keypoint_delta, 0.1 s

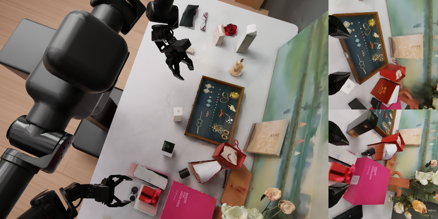R -140 939 -83, 83 56 -3, -4 0 -100, 74. L 103 935 426, 55 62 -55, -66 -8 -75, 64. Camera 1198, 0 96 26, 100 0 0

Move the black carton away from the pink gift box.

R500500500500500505500500496 L512492468489502497493512504
